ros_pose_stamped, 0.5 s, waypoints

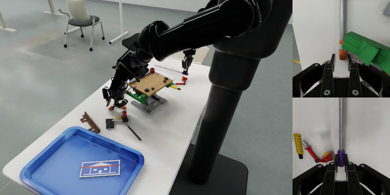R 287 -278 44, -1 19 -98, -1 -98 -19, 16. L 482 216 28, 39 4 -92, -91 -10 -39, 30. Camera -76 807 677, 41 -69 -60, -86 -52 1
right_pose: {position: {x: 0.2869, y: -0.2778, z: 0.0440}, orientation: {x: -0.995, y: 0.007, z: 0.007, w: 0.096}}
right_gripper: {position: 0.0162}
left_pose: {position: {x: 0.4820, y: 0.2165, z: 0.0278}, orientation: {x: -0.731, y: 0.653, z: -0.134, w: 0.149}}
left_gripper: {position: 0.0297}

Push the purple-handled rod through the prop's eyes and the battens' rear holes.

right_pose: {position: {x: 0.2870, y: -0.2777, z: 0.0440}, orientation: {x: -0.995, y: 0.007, z: 0.006, w: 0.096}}
right_gripper: {position: 0.0000}
left_pose: {position: {x: 0.4792, y: 0.2176, z: 0.0198}, orientation: {x: -0.736, y: 0.651, z: -0.125, w: 0.141}}
left_gripper: {position: 0.0157}
